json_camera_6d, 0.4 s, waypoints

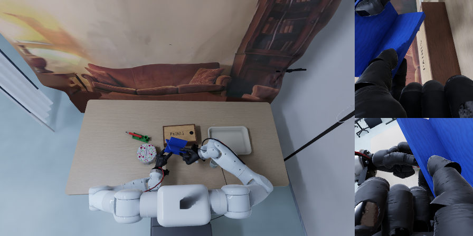R 17 213 1292, -65 -48 60, 44 -87 -23, 6, tips 15 -139 183, 9 -156 184, -6 -135 119, 4 -134 105, 26 -135 103. L -45 220 1321, 71 -70 -9, -31 -43 85, 6, tips 25 143 185, 23 161 180, -2 143 106, 14 142 90, 39 133 86. Camera 1410, 0 -50 -87
{"right": {"position": [0.017, 0.213, 1.292], "rotation": [-0.627, -0.113, -0.771, 0.437, -0.870, -0.227], "gripper": 0.006, "thumb": [0.015, -0.139, 0.183], "index": [0.009, -0.156, 0.184], "middle": [-0.006, -0.135, 0.119], "ring": [0.004, -0.134, 0.105], "little": [0.026, -0.135, 0.103]}, "left": {"position": [-0.045, 0.220, 1.321], "rotation": [0.629, 0.573, 0.525, -0.313, -0.431, 0.846], "gripper": 0.006, "thumb": [0.025, 0.143, 0.185], "index": [0.023, 0.161, 0.180], "middle": [-0.002, 0.143, 0.106], "ring": [0.014, 0.142, 0.090], "little": [0.039, 0.133, 0.086]}}

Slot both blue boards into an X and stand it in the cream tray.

{"right": {"position": [0.015, 0.213, 1.290], "rotation": [-0.626, -0.109, -0.772, 0.435, -0.871, -0.230], "gripper": 0.000, "thumb": [0.015, -0.139, 0.183], "index": [0.009, -0.156, 0.184], "middle": [-0.006, -0.136, 0.119], "ring": [0.004, -0.134, 0.105], "little": [0.026, -0.135, 0.103]}, "left": {"position": [-0.045, 0.222, 1.322], "rotation": [0.632, 0.572, 0.523, -0.315, -0.427, 0.847], "gripper": 0.016, "thumb": [0.023, 0.141, 0.187], "index": [0.022, 0.163, 0.182], "middle": [-0.002, 0.143, 0.106], "ring": [0.014, 0.142, 0.090], "little": [0.039, 0.133, 0.086]}}
